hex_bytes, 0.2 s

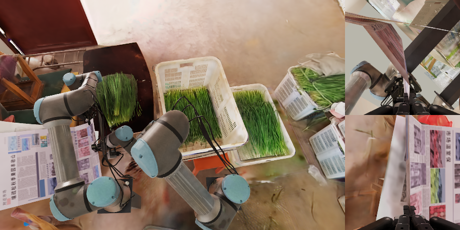R -422 1089 340, -69 72 -5, -68 -67 -29, 3. L -491 1080 510, 48 -4 -88, 67 66 34, 2. Camera 1248, 2 88 47, 100 -2 0

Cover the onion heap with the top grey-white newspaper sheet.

800800800800800800FFD7FC7FF7E280080080091D
